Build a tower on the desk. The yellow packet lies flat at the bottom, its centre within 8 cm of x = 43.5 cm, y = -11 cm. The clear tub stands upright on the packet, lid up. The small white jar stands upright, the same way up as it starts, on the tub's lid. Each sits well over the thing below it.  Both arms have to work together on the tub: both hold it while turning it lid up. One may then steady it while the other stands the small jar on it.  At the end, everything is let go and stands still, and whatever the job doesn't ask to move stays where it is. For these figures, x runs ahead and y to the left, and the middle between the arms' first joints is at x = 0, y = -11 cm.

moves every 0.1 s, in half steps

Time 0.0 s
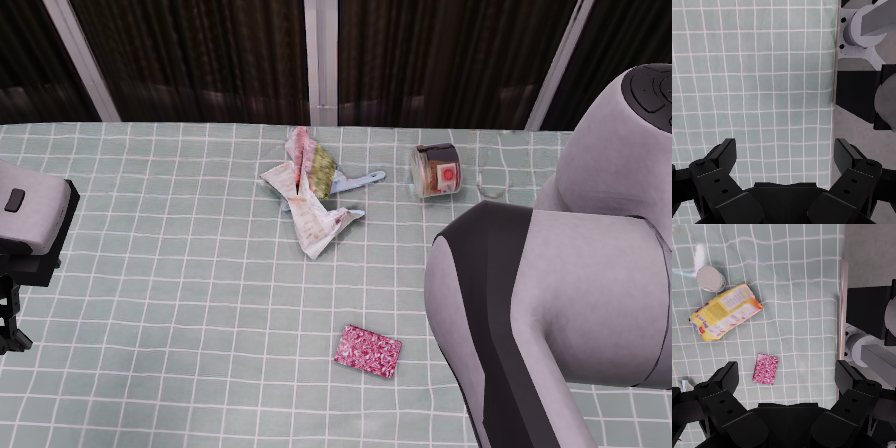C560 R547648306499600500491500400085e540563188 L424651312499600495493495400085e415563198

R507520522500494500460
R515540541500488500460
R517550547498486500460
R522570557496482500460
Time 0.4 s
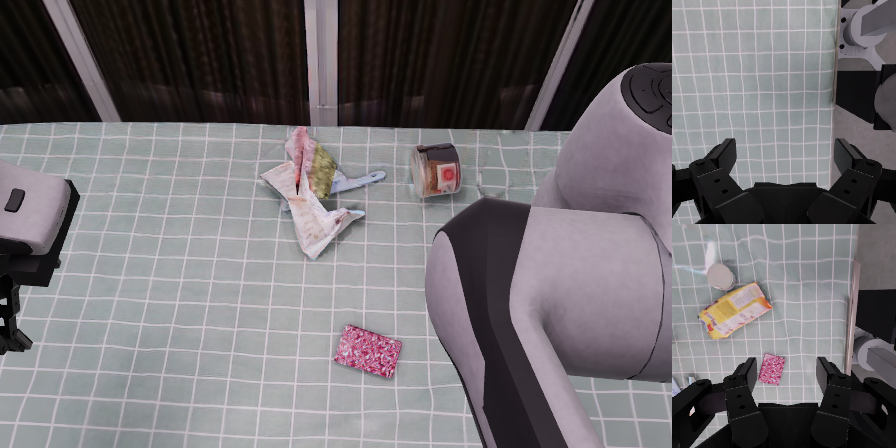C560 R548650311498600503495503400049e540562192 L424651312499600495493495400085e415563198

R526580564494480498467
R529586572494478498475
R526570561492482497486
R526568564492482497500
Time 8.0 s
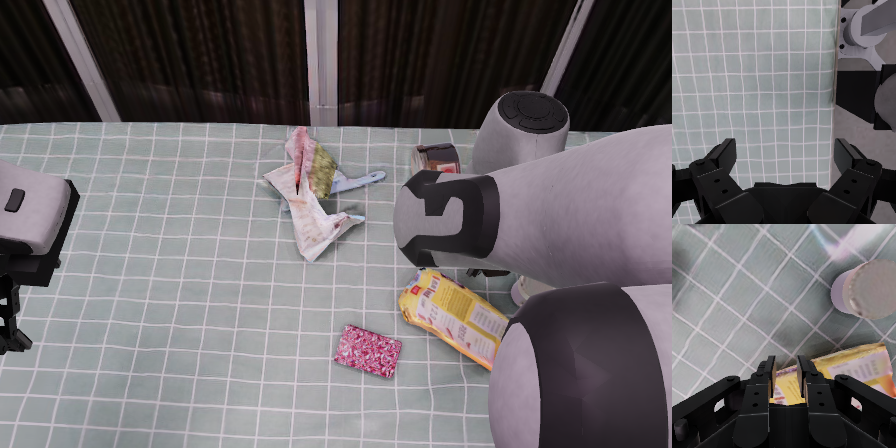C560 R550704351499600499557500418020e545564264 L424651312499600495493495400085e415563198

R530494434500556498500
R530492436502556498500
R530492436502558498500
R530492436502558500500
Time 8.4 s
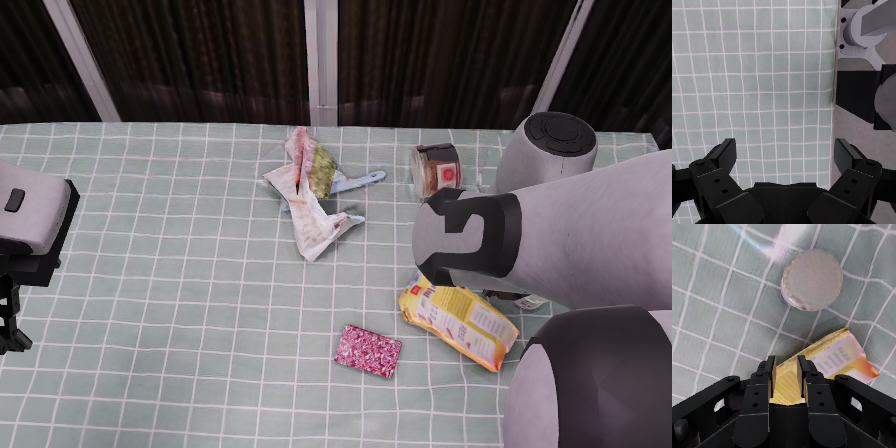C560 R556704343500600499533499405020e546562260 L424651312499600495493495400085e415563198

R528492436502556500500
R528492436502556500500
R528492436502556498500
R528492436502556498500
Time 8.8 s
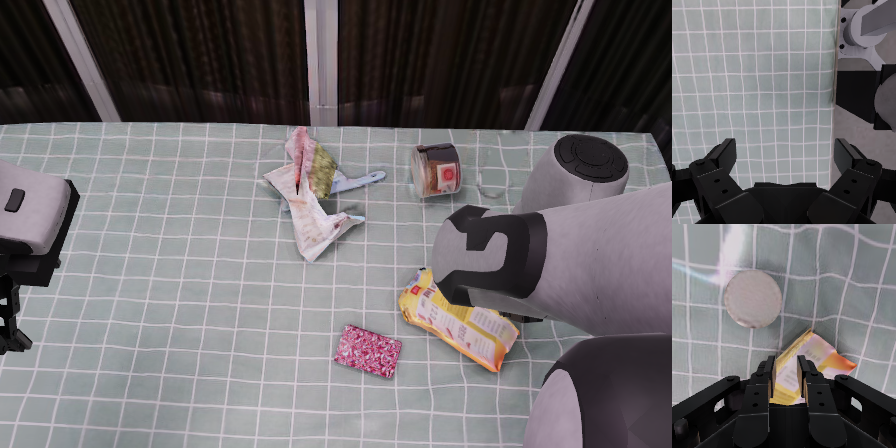C560 R561704336499600498506499400020e547560255 L424651312499600495493495400085e415563198

R528492438502556498500
R530492438502556498500
R521492453504540498500
R519492455504538498500
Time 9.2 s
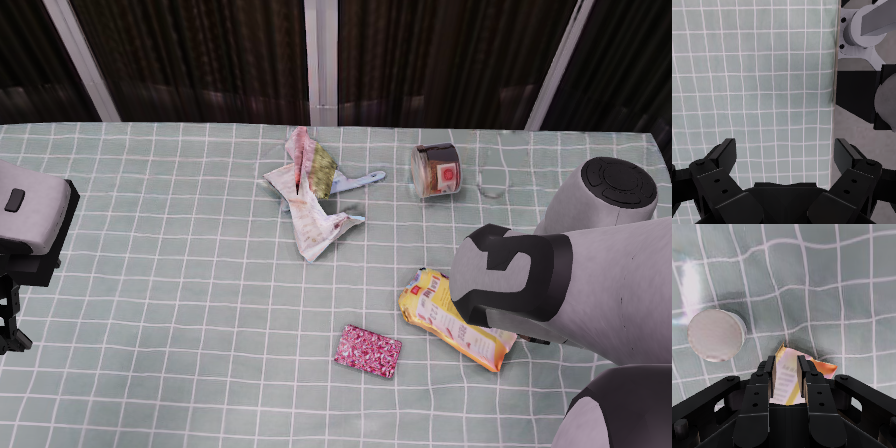C560 R566704329499600499481499402020e548559251 L424651312499600495493495400085e415563198

R517494459502536498500
R517494459502536498500
R514494467502526498500
R512494471502522498500
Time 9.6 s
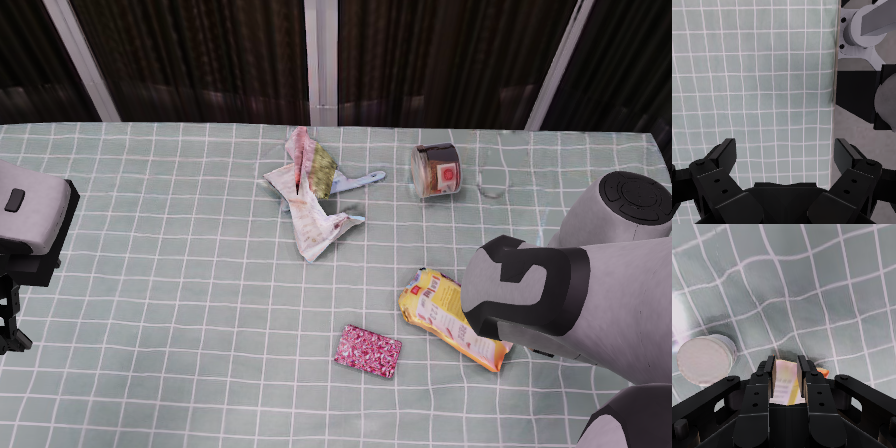C560 R569704325499600499467498406020e548558248 L424651312499600495493495400085e415563198

R510494473502520498500
R508494473502520498500
R510496471502520498500
R510496471502520498500
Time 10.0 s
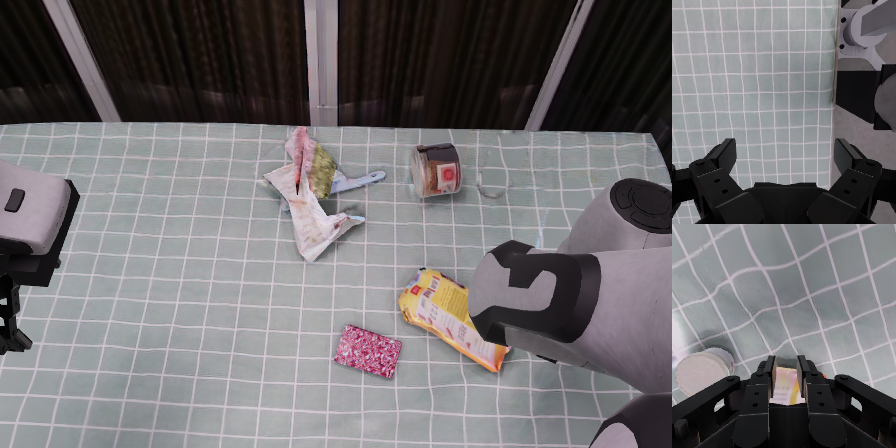C560 R571704323499600499459498409020e549558247 L424651312499600495493495400085e415563198

R510494471502520498500
R505494478502516496500
R501494482502510496500
R499494486502506496500
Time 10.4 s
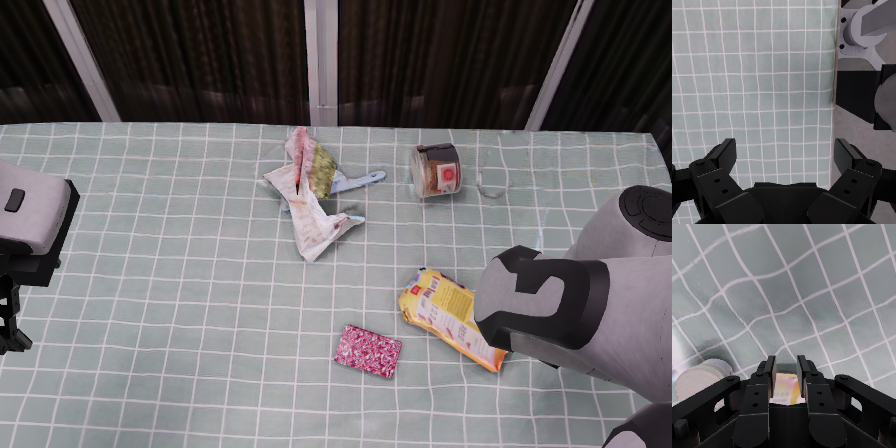C560 R572704321498600499453498412020e549558246 L424651312499600495493495400085e415563198

R499496486
R499496488
R499496488
R499496488
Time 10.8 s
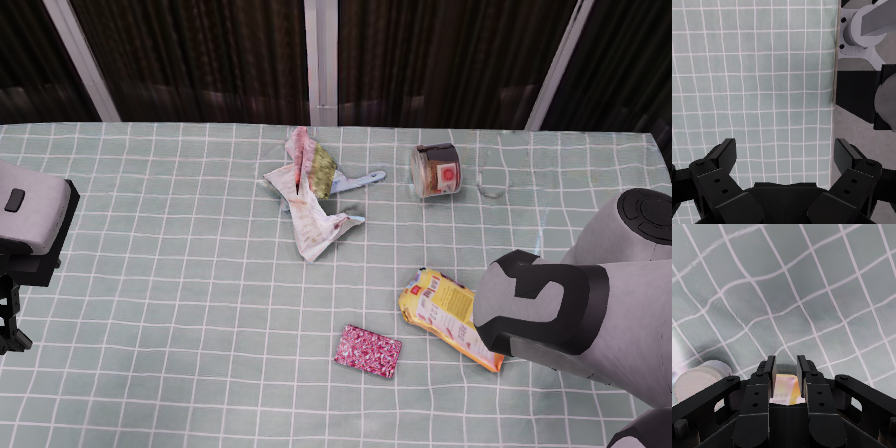C560 R572703321499600499452499412020e549557245 L424651312499600495493495400085e415563198

R499496492
R500496496
hold
hold
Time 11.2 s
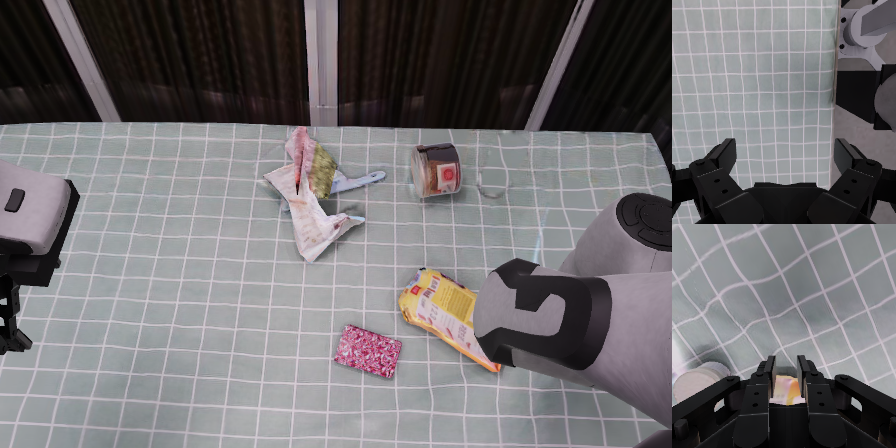C560 R572703319500600500452500412020e549557243 L424651312499600495493495400085e415563198

hold
hold
hold
hold
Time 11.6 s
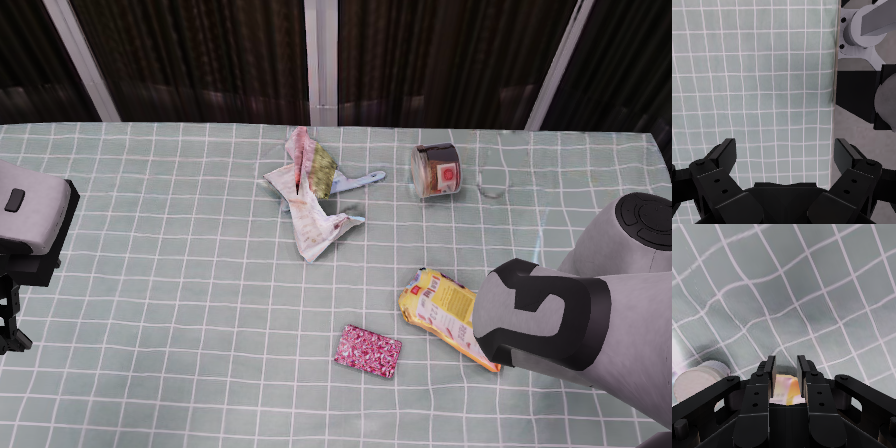C560 R572703320500600500452500412020e549557243 L424651312499600495493495400085e415563198

hold
hold
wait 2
R494524498500504500520
R488544493500506500520
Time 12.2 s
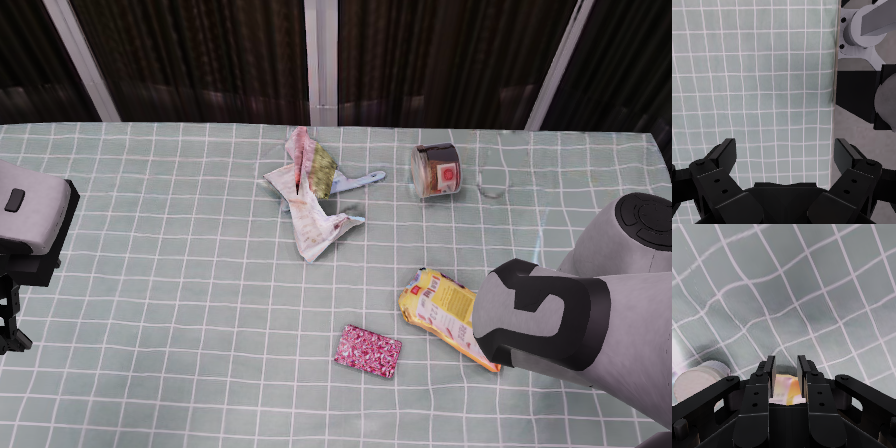C560 R571703320500600500451500413027e549557244 L424651312499600495493495400085e415563198

R479572489500510500519
R473596484498514502507
R475584488498512502500
R468568502498510502500
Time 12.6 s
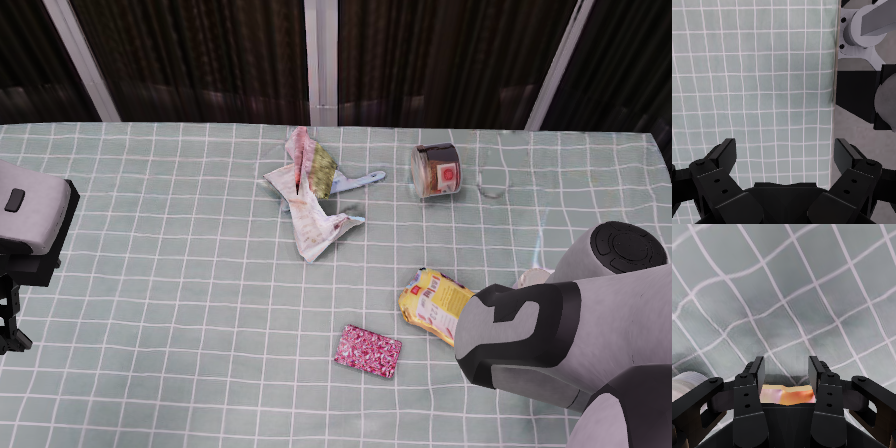C560 R569712317501600500448501415040e548559251 L424651312499600495493495400085e415563198

R463548516498508502500
R458528537500498502500
R459516555500490502500
R462510570500480502500
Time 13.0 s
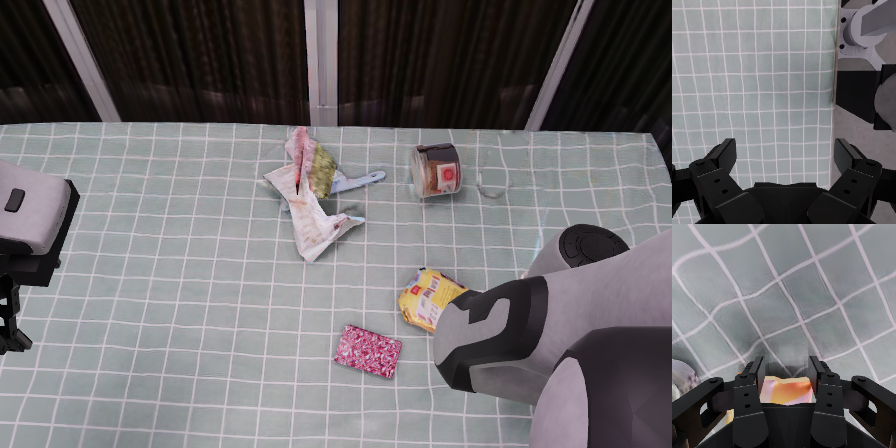C560 R563715320501600501450501413040e547561256 L424651312499600495493495400085e415563198

R465512576500474502500
R465514576496468502500
R466518572496466502500
R475518554494474502500
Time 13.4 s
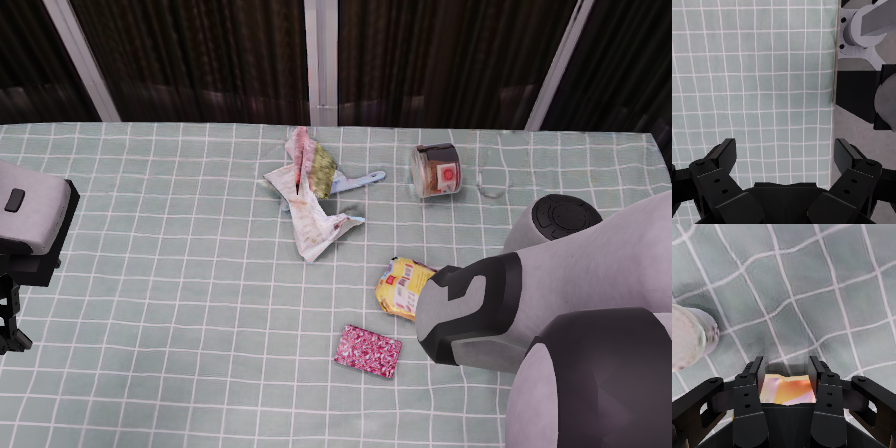C560 R558715329501600502462502408040e546563260 L424651312499600495493495400085e415563198

R479518547494474502500
R481518541494476502500
R481516541496476502500
R484514535496480502500
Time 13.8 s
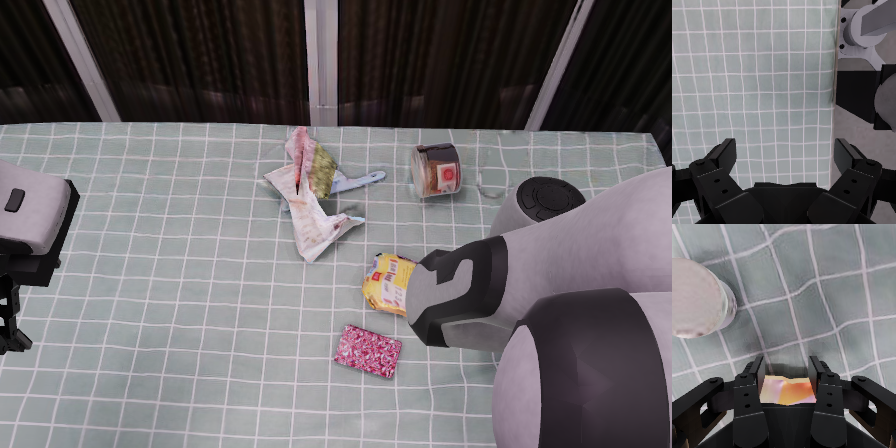C560 R555715334501600502471502404040e545564263 L424651312499600495493495400085e415563198

R484514531496482502500
R486514527496482502500
R488514527496482500500
R488514527496484500500
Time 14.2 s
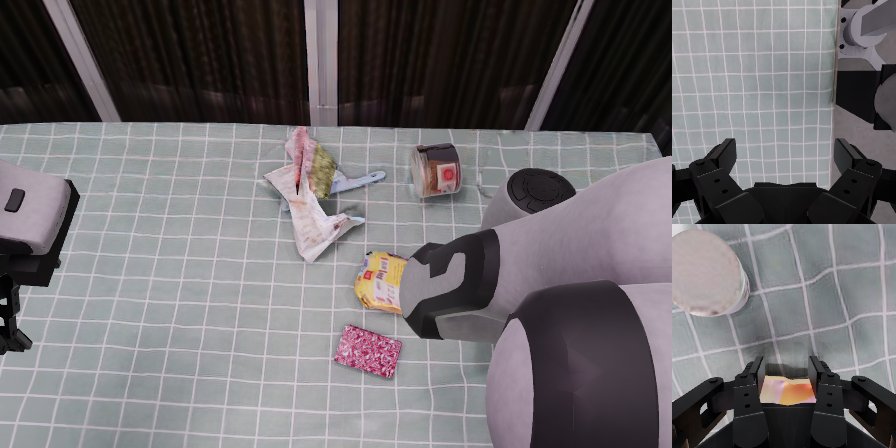C560 R553715337501600502477502403040e545565264 L424651312499600495493495400085e415563198

R488514527496484502500
R486514525496484502500
R489514521496488502500
R493512516496492502500
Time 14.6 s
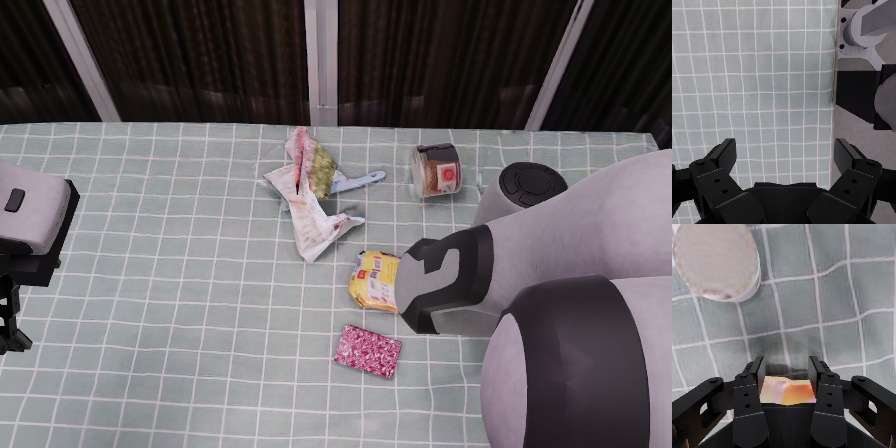C560 R551715339501600502481502402040e545565265 L424651312499600495493495400085e415563198

R497512512496494502500
R499512510496494502500
R499512510496494502500
R499512510496494502500
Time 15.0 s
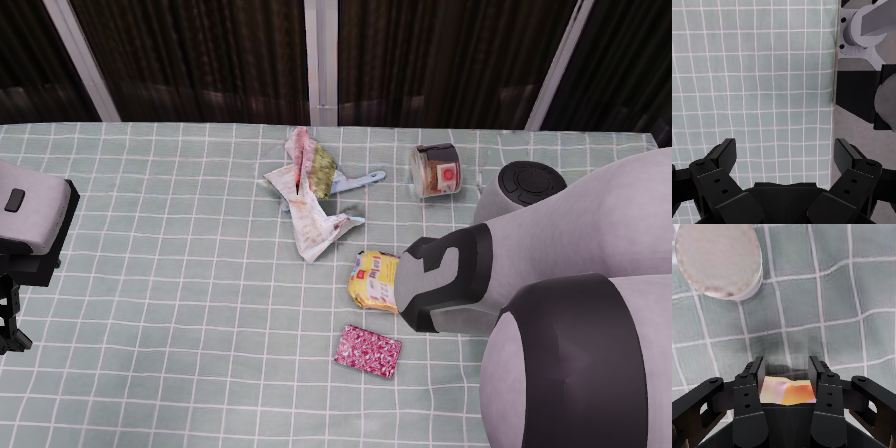C560 R551716339501600501483501402040e545566266 L424651312499600495493495400085e415563198

R499512510496496502500
R501510508
R500506506
hold
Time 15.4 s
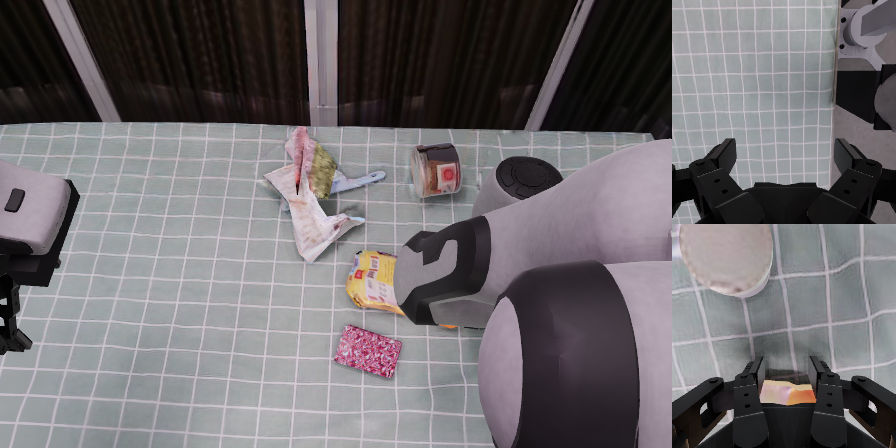C560 R551717341500600500484500401040e545567268 L424651312499600495493495400085e415563198

hold
R500496498
R498494496
R498494496
R498494496
R498494496
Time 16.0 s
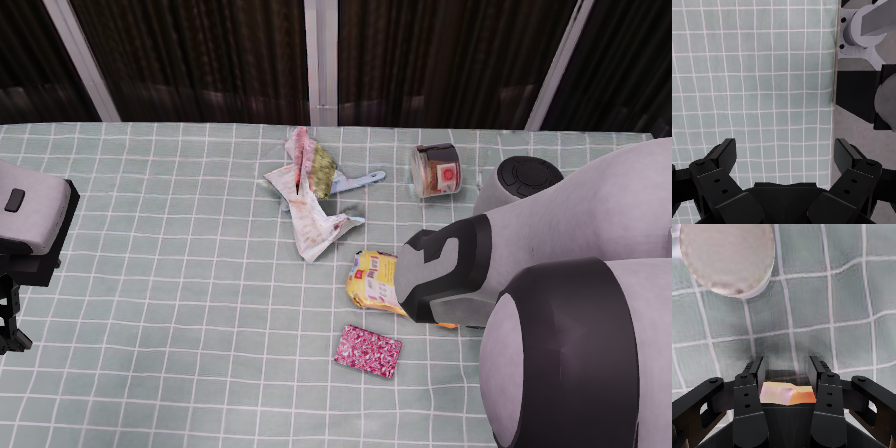C560 R551718341500600500484500401040e545567268 L424651312499600495493495400085e415563198

R498494496
R498494496
R500494496
R506472496
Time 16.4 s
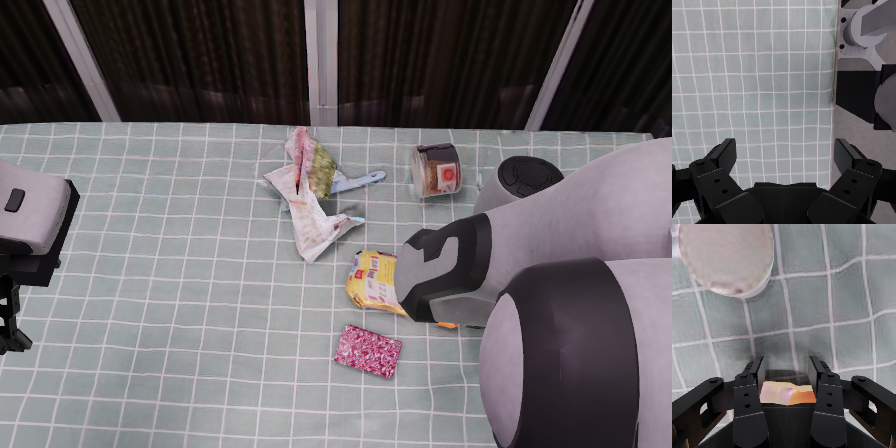C560 R551718341500600500484499401040e545567268 L424651312499600495493495400085e415563198

R512450493
R497428508
R479414523
R457432543
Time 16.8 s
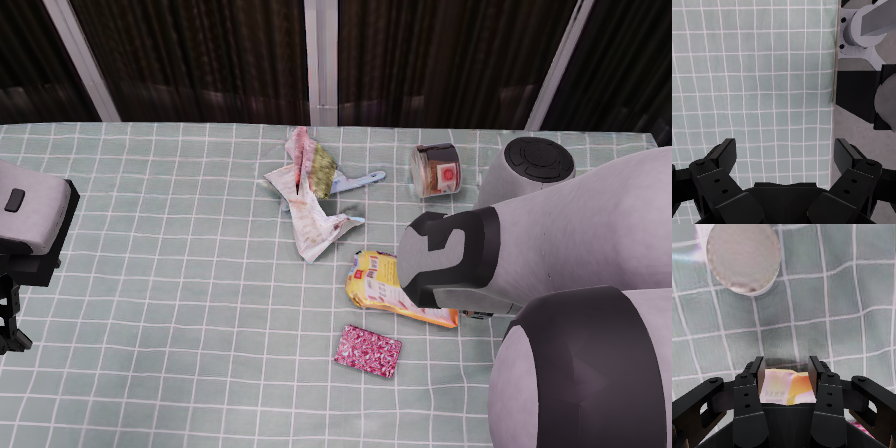C560 R550709342499600499485499401040e545564263 L424651312499600495493495400085e415563198

R438458558
R438484558
R434504562500506496500
R436516568498508496500
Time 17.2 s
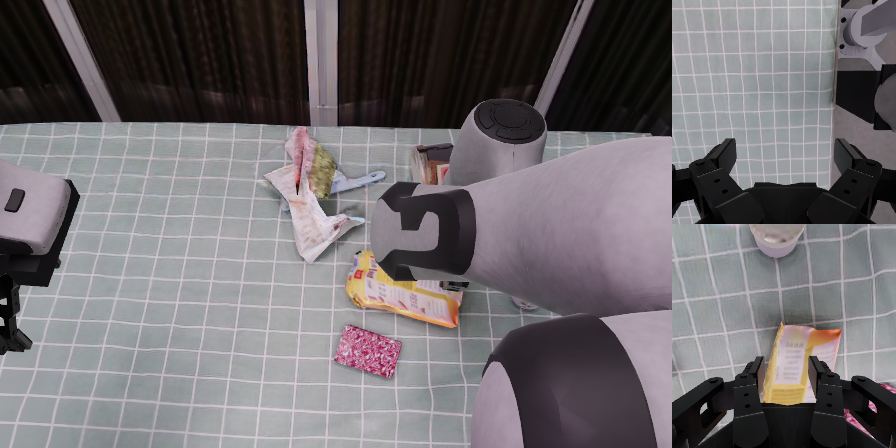C560 R540702349498600501485501401040e542563262 L424651312499600495493495400085e415563198

R446522568498508496500
R446526573498506496500
R445526580498506496500
R450526573498506496500
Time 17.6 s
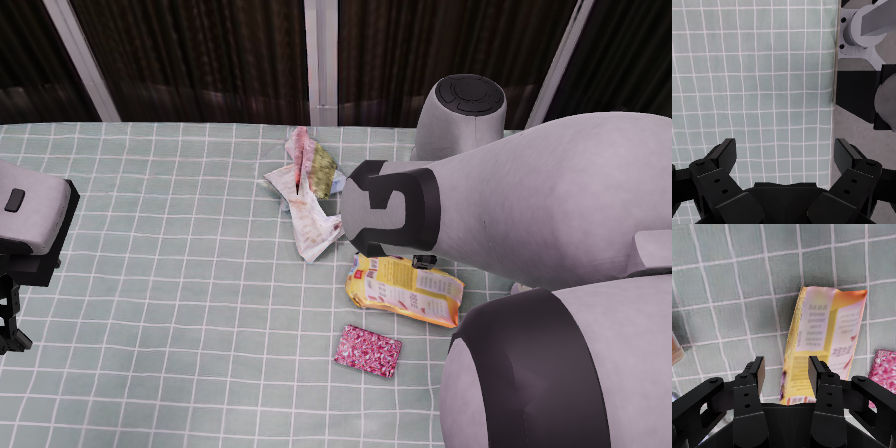C560 R531703358498600501484500401040e540566267 L424651312499600495493495400085e415563198

R445526578498506494500
R441526580498506494500
R446526573498506494500
R460554563500504494500
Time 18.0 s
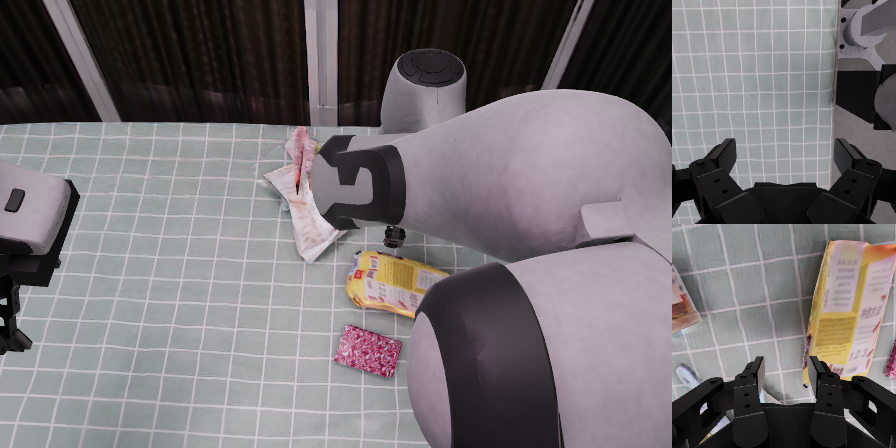C560 R522703366497600500483499401040e537571273 L424651312499600495493495400085e415563198

R477576550500504494500
R490584537499504492500
R497580520501504492500
R497568508504504494500
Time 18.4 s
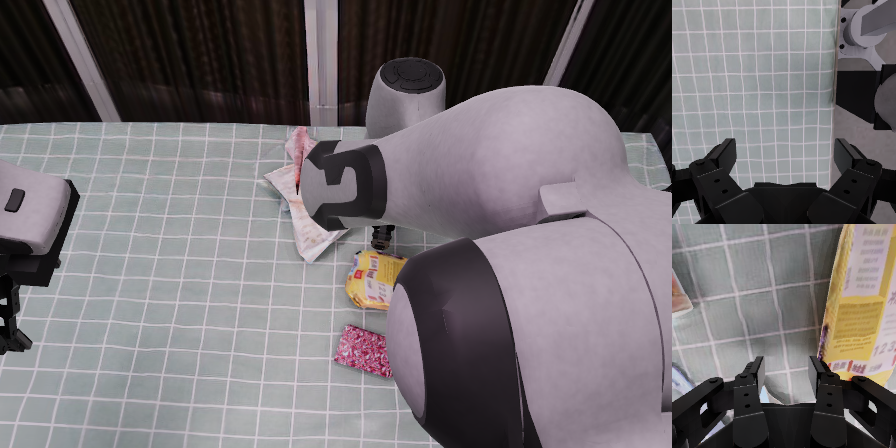C560 R519712368497600498483497402040e535576279 L424651312499600495493495400085e415563198

R500546506504504494500
R496528500504500494500
R494520494504496494500
R489520489504494494500
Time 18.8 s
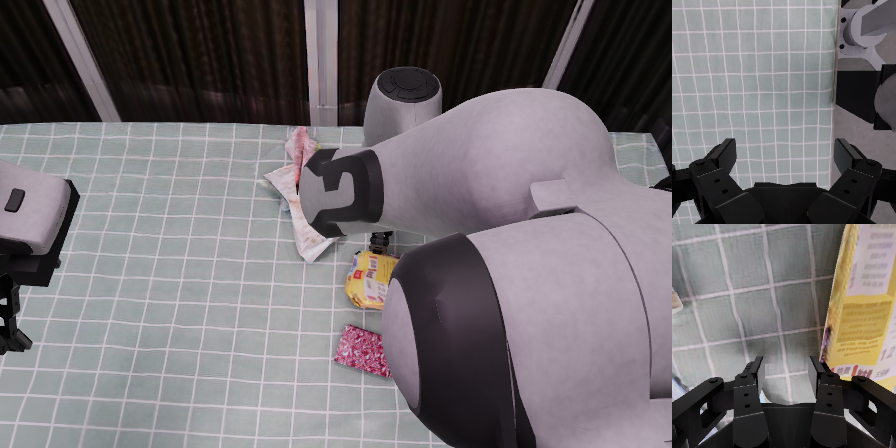C560 R518714368497600498483498402040e535577280 L424651312499600495493495400085e415563198

R487520485504492494500
R489520481504490494500
R491520477503490492500
R492520474503488492500
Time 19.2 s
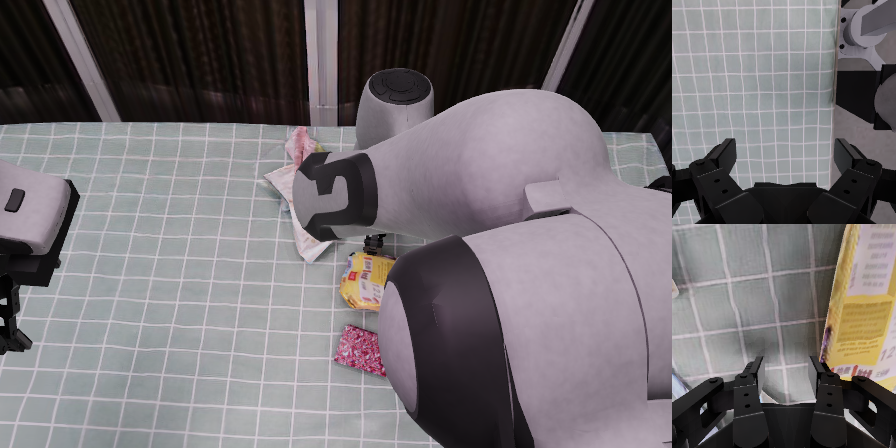C560 R516714368497600498486498401040e534577280 L424651312499600495493495400085e415563198

R494520472504488494500
R498520474504492494500
R502520476502494494500
R507520480502496494500
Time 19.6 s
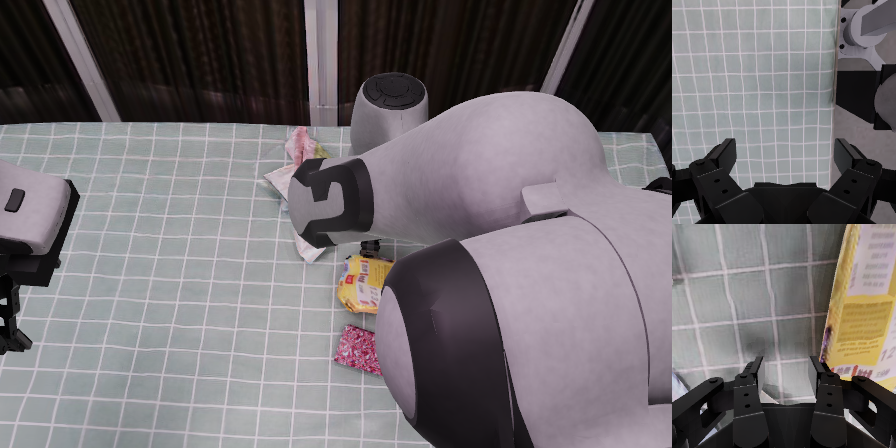C560 R514714367497600499488499401040e534576280 L424651312499600495493495400085e415563198

R507520482502496494500
R507520482502496494500
R507520482502496494500
R507520482502496494500
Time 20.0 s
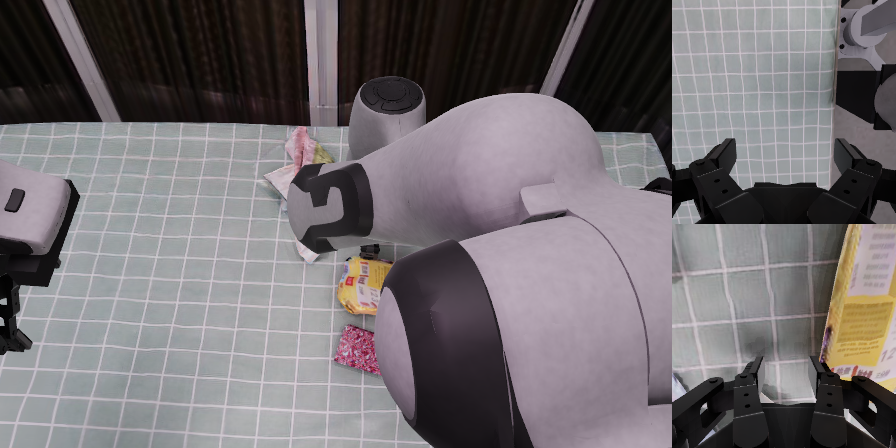C560 R514715366498600500490500400040e534576279 L424651312499600495493495400085e415563198

R507516484
R509516485
R509516487
R509516487
R509516487
R509516487
R509516487
R509516487
R509516487
R509516487
R509516487
R503506492
R500496494
R499498488
R499498482
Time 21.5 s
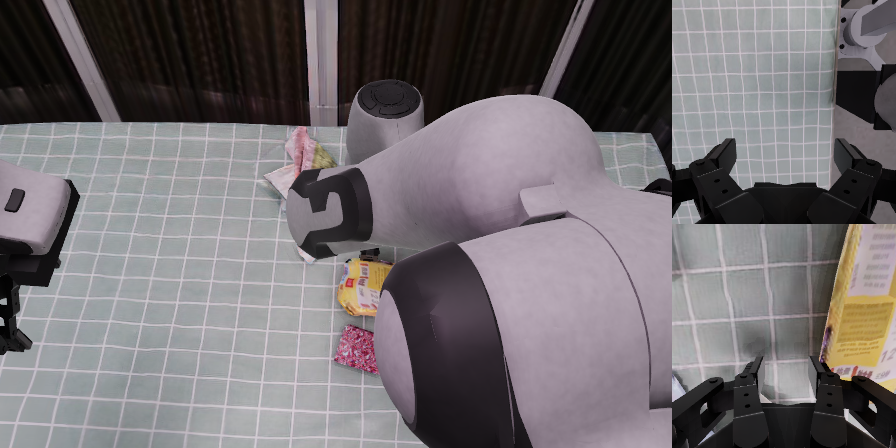C560 R514715365498600501491500400040e534576279 L424651312499600495493495400085e415563198

R501498478
R501498480
R503498484
R503498490
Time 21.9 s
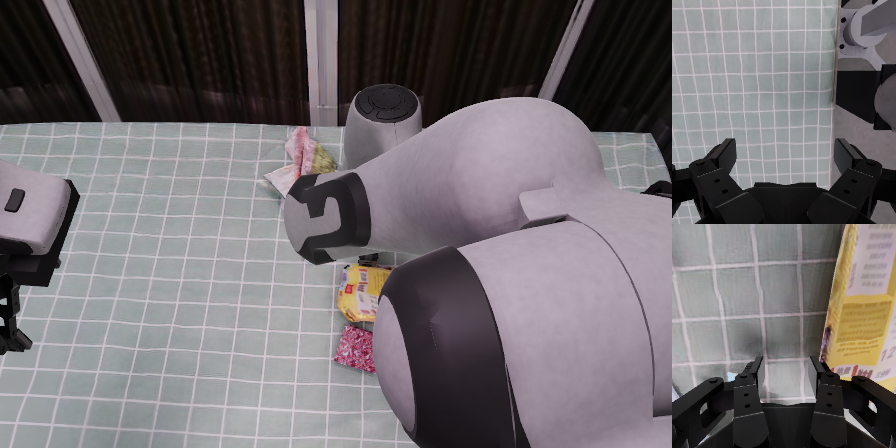C560 R513715363498600500492500400040e533575278 L424651312499600495493495400085e415563198

R504498494
R504498498
R504498498
R504498498
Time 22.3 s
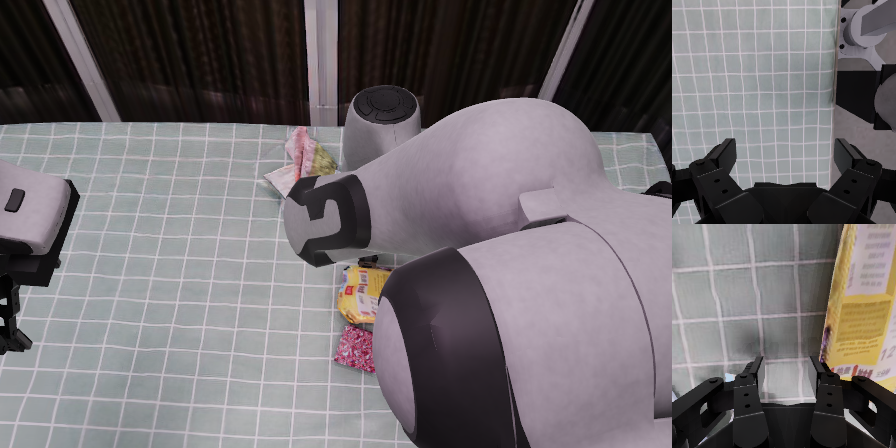C560 R513715363499600500491500400040e533575278 L424651312499600495493495400085e415563198

R504498500
hold
hold
R502498502
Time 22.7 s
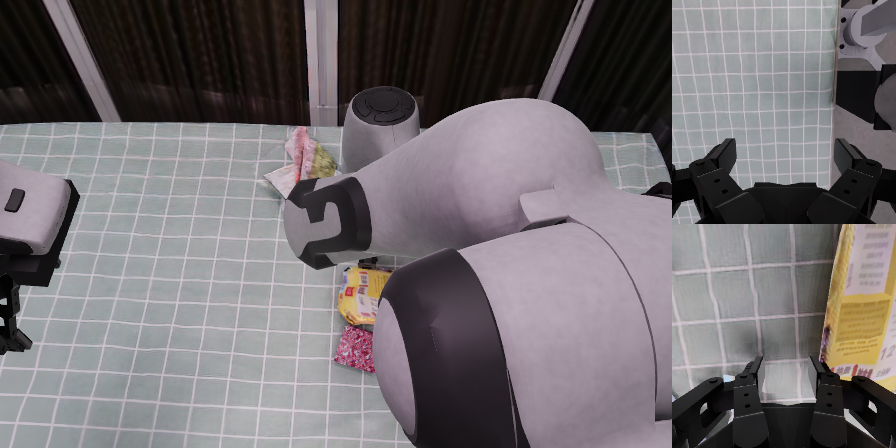C560 R514714362500600500490500400040e533574277 L424651312499600495493495400085e415563198

R502498504
R502498504
R502498504
R502474506
R502450508
R512420501
R523398491
R544416469498502500500
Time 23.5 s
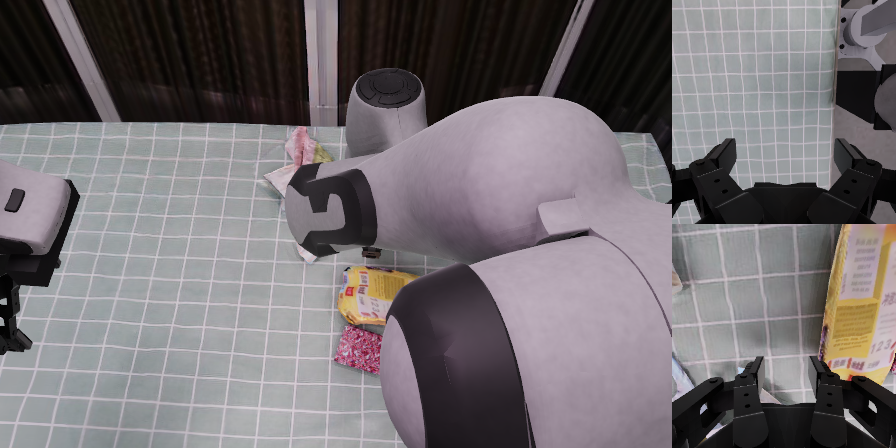C560 R516706363500600501489501401040e534571273 L424651312499600495493495400085e415563198

R563444452
R572474439
R578492433496500502500
R578498437
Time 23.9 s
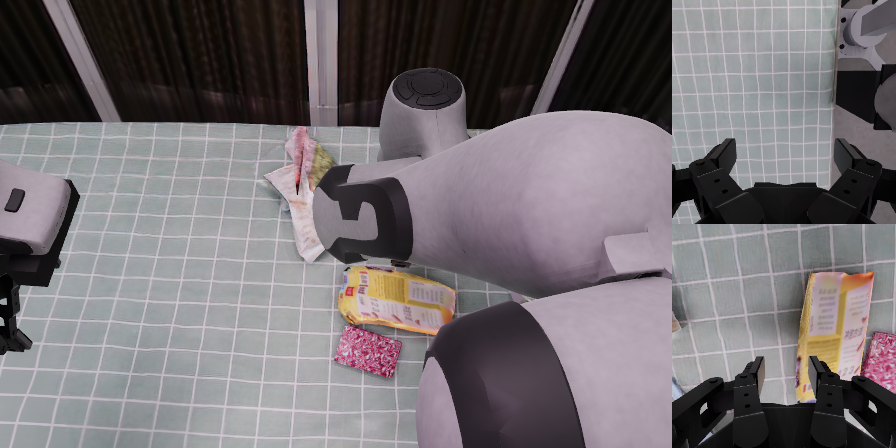C560 R526701355502600500487500401040e538565265 L424651312499600495493495400085e415563198

R573496443
R571492445
R571490445500498504500
R567488448
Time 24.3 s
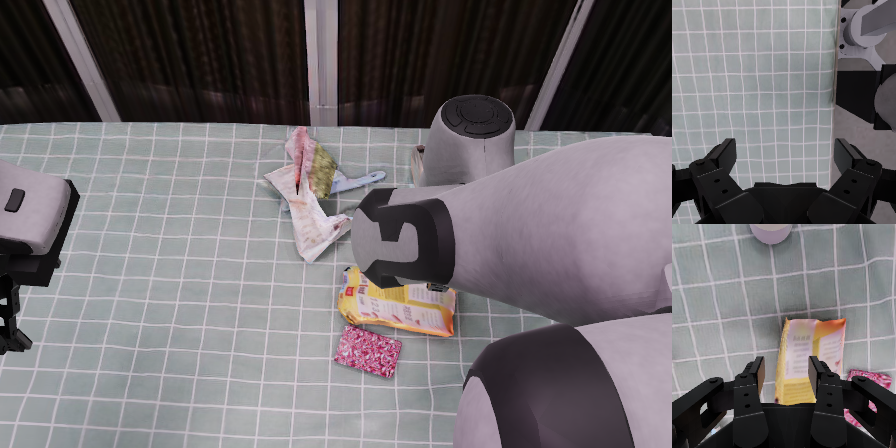C560 R538702347502600499486499401040e541563260 L424651312499600495493495400085e415563198

R569488448502500506500
R569488448
R561488454502500506500
R557488456
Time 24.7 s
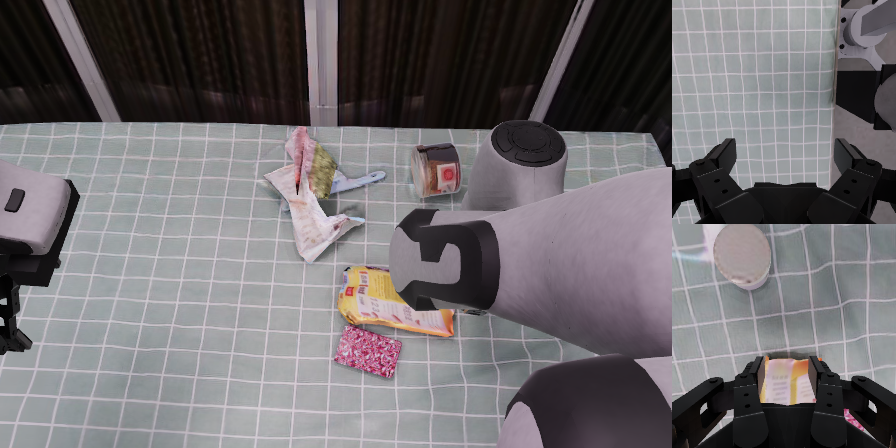C560 R549702339502600498485499401040e544560255 L424651312499600495493495400085e415563198

R552488461
R529508476502498506500
R507530490502498506500
R490550503502498506500
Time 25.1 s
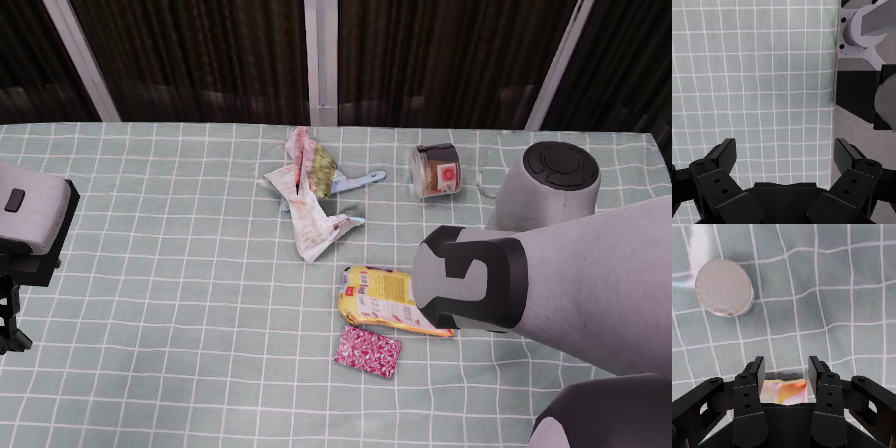C560 R555703333502600499484499401040e545559253 L424651312499600495493495400085e415563198

R483566509
R479578515
R475586520
R463574522
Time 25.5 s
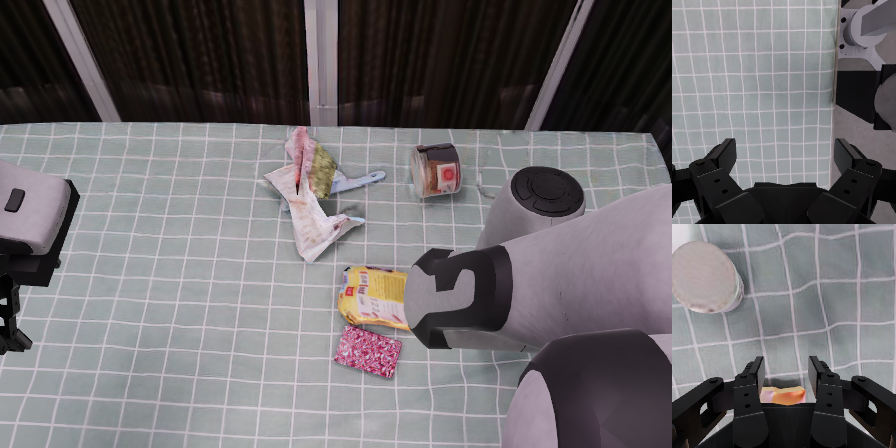C560 R553711332502600500485500401040e545562258 L424651312499600495493495400085e415563198

R452556527
R443534544500494504500
R438518560500488504500
R432510572500482504500
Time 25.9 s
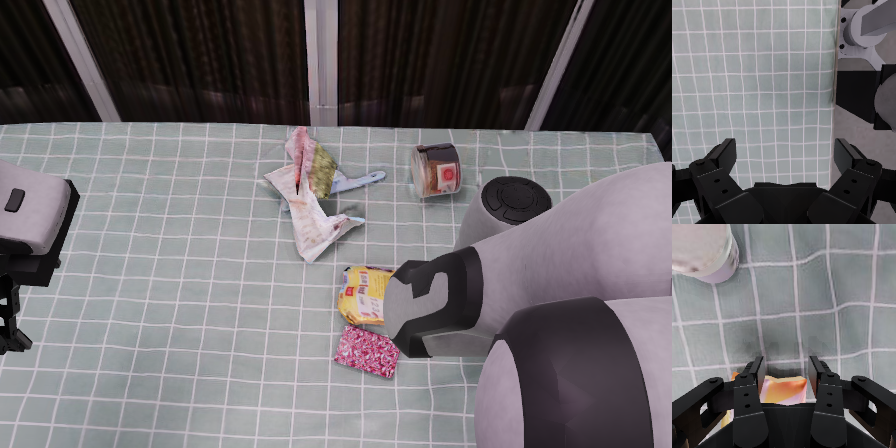C560 R546715334501600500490501401040e543564263 L424651312499600495493495400085e415563198

R431512576500480504500
R428516573496476504500
R426518567496474502500
R424520561494472502500
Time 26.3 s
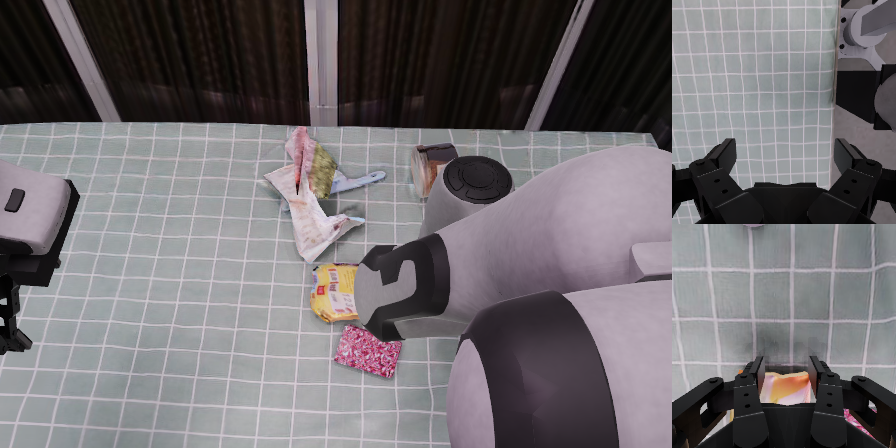C560 R536715341501600502500502400040e540565266 L424651312499600495493495400085e415563198

R423520557496472502500
R445518546494478502500
R450518539496482500500
R456516535496482500500
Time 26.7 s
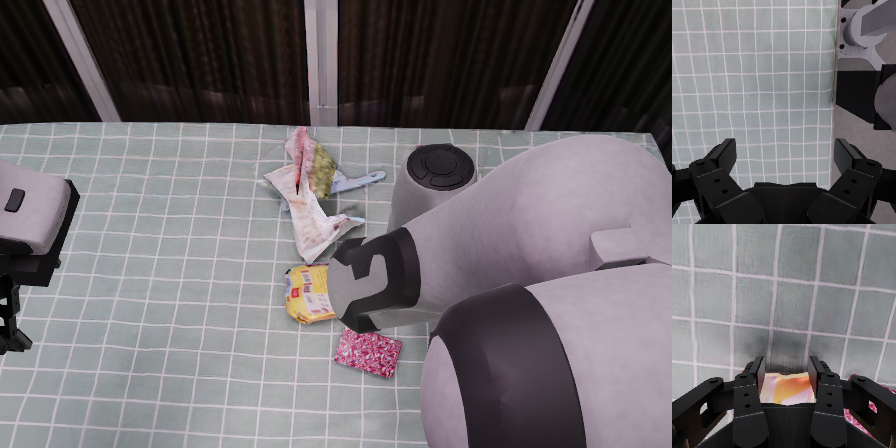C560 R527715344500600502509502400040e538567268 L424651312499600495493495400085e415563198

R454516533496484500500
R460514531496486500500
R462514528494488500500
R468514526494490502500
